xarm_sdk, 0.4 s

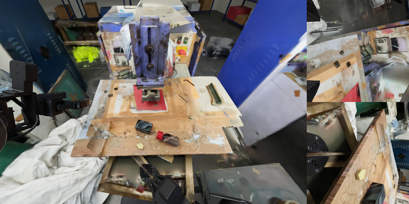R 231 70 -51, 61 65 -45, 73 -68 1, 6. L 478 350 116, 78 -18 -60, -23 -97 -2, 105. Camera 151 30 482, 63 0 -78, 0 -100 0
right.set_servo_cartesian([231.5, 69.6, -50.6, 178.8, -63.1, 48.4])
right.set_gripper_position(50)
left.set_servo_cartesian([478.3, 349.9, 116.0, -178.5, -53.3, -14.6])
left.set_gripper_position(850)

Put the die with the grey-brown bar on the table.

right.set_servo_cartesian([232.6, 71.3, -46.9, 179.2, -63.7, 48.0])
right.set_gripper_position(0)
